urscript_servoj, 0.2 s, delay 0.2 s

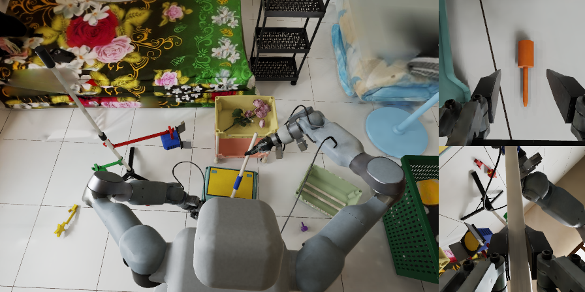R joints 37 46 -92 76 -93 30 67, 467 -74 472, -26 81 -54, -76 18 63, 15. L joints 2 -45 92 -88 -28 3 23, 277 97 80, -11 -49 -86, -98 21 1, 46. Camera -48 40 1535, 45 1 -89, 6 -100 2
servoj([0.6457, 0.7966, -1.6071, 1.3199, -1.6310, 0.5257, 1.1713]) # right
rq_move(218) # right
servoj([0.0396, -0.7906, 1.6115, -1.5273, -0.4901, 0.0498, 0.4001]) # left
rq_move(139) # left

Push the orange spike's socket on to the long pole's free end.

rq_move(255) # right
servoj([0.0563, -0.7999, 1.6123, -1.5188, -0.4617, 0.0456, 0.3917]) # left
rq_move(138) # left
